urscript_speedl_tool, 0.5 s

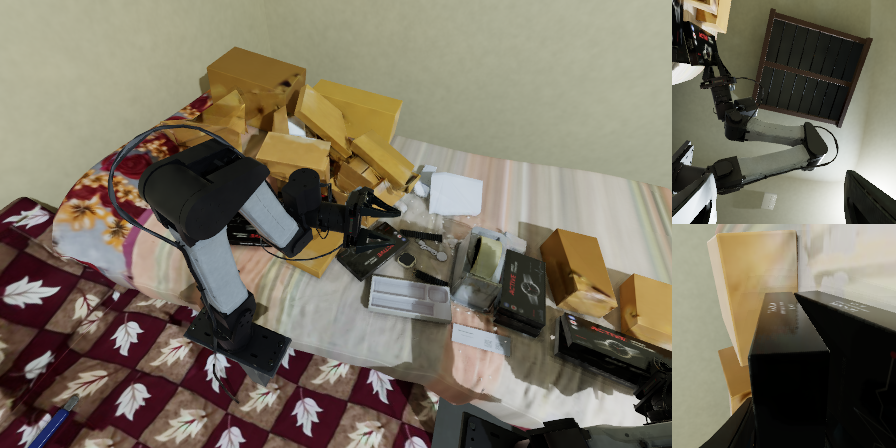R 642 654 174, 48 41 78, -17 91 -37, 27. L 112 475 387, 97 -2 -23, 4 -96 26, 66. Camera 755, 1 77 64, 100 -1 0

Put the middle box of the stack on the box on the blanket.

speedl(in_tool([-0.003, 0.001, -0.020, -0.48, 0.05, -0.03]), a=5) # right
rq_move(119) # right
speedl(in_tool([0.000, 0.000, 0.000, 0.00, 0.00, 0.00]), a=5) # left
rq_move(82) # left
